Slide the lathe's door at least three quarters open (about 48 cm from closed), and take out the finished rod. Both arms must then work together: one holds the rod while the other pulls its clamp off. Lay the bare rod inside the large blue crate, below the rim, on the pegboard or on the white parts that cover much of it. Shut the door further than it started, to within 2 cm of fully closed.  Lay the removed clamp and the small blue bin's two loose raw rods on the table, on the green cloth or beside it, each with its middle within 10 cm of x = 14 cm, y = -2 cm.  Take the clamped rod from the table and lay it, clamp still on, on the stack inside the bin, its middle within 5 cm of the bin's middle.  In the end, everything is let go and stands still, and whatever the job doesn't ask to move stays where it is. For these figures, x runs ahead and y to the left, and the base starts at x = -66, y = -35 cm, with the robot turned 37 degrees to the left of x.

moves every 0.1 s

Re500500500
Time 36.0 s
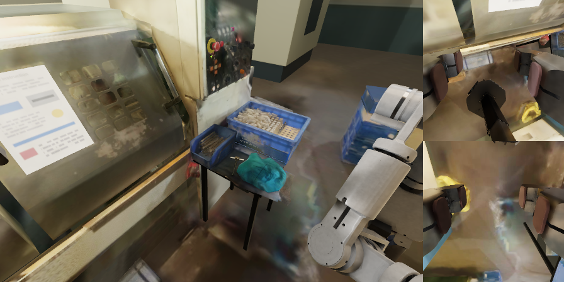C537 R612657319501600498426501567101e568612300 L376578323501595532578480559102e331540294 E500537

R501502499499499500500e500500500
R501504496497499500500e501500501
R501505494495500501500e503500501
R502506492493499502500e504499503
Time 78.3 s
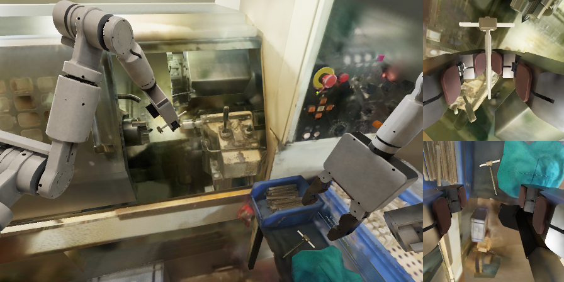C537 R584639339490599505530508405101e634598312 L459607422503581559441454566018e412580325 E500537

L507494490500498496500
L507494490500497496500
L507494490499497495500
L507493490499498495500
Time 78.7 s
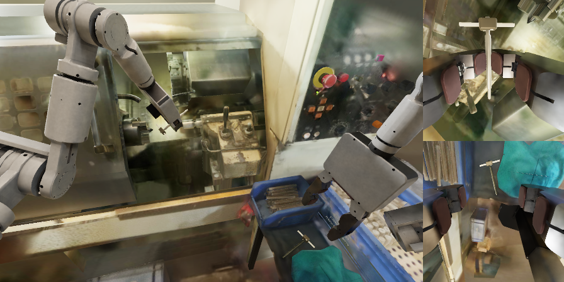C537 R584639339490599505530508405101e634598312 L462604417507581558434460564018e413580324 E500537

L506494491500498496500
L506495491500497496500
L507494490499497496500
L507494490499498496500
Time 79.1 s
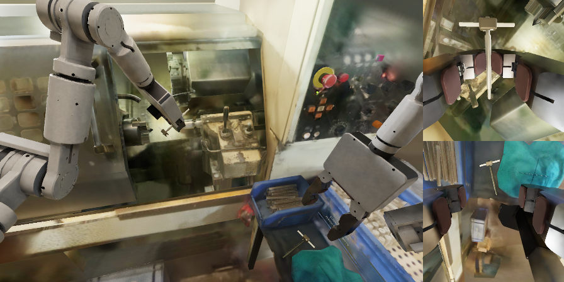C537 R584639339490599505530508405101e634598312 L465602413510581558430465562018e415580324 E500537

L507494490500498496500
L507494490500497496500
L507494490499497495500e499498501
L506494491499498496500e497497501
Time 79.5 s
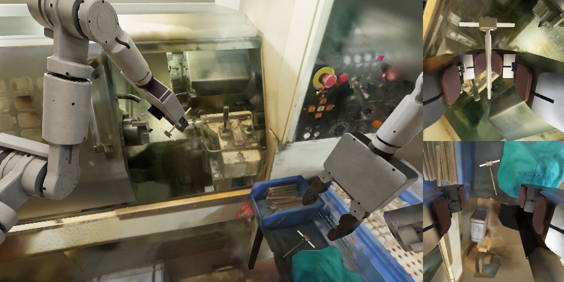C537 R584639339490599505530508405101e634598312 L468600408513581557425470559018e416580324 E500537

L505494491500498497500
L506494491500497496500
L507495491500497495500
L507494491500498496500
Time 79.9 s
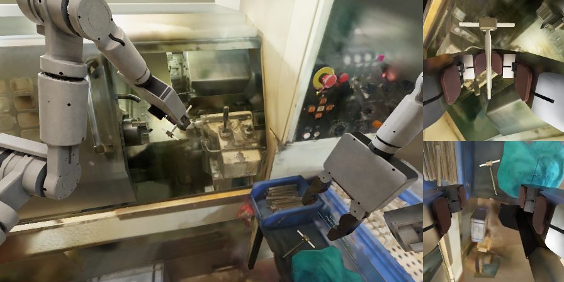C537 R584639339490599505530508405101e634598312 L471597405516580558421475556018e417580324 E500537

L506495492499498497500
L505496493499498497500
L504496493500499497500e496498501
L504496494500499497500e495498502
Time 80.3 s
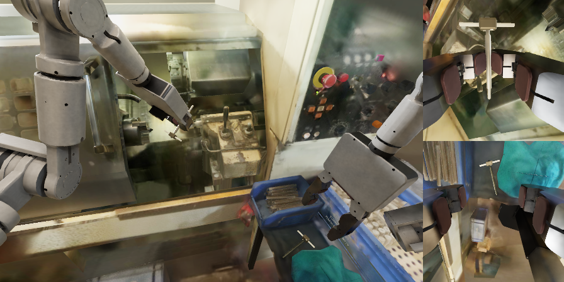C537 R584639339490599505530508405101e634598312 L473595401518580558419480554018e417579324 E500537

L502497496500498498500
L501498497
L502498497500499499500
L503498497
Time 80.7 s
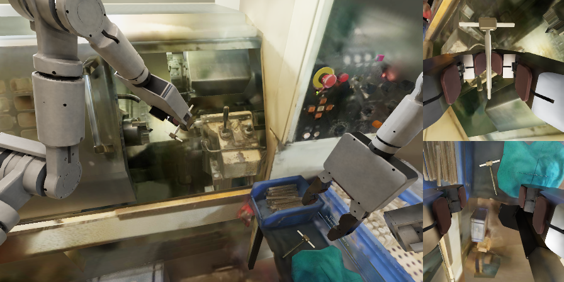C537 R584639339490599505530508405101e634598312 L474595400519579558417481553018e417579324 E500537

L503497496500499498500
L502497496
L502498497500499499500e496497502
L502498497500499499500e495497502
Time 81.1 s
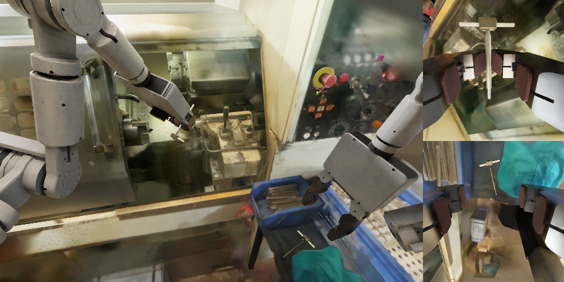C537 R584639339490599505530508405101e634598312 L475593398520579558416483552018e417579324 E500537

L501499498499500499500
L501499498
L501499498500499499500
L501498498
